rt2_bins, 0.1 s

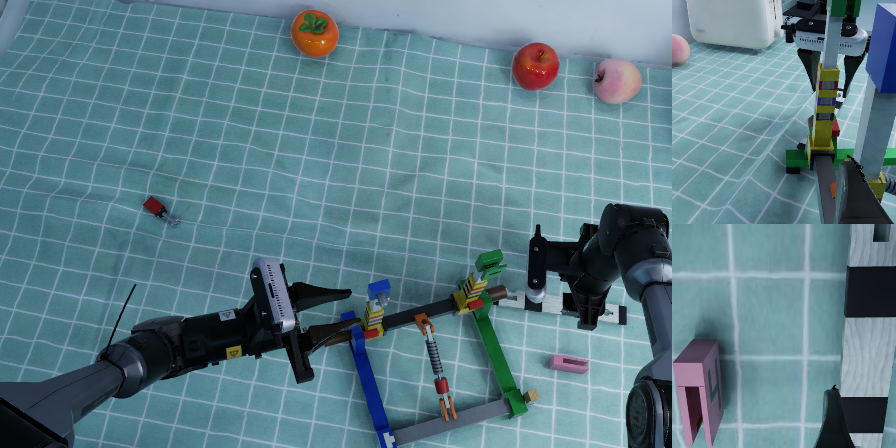R 375 -276 61, 0 0 -100, 100 -1 0, 44. L 263 33 182, 42 -89 -18, -91 -42 -3, 30. Camera -5 3 1022, 41 6 -91, 15 -99 0

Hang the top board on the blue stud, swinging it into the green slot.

0 127 128 121 128 128 128 142 128 128 128 128 128 128 176
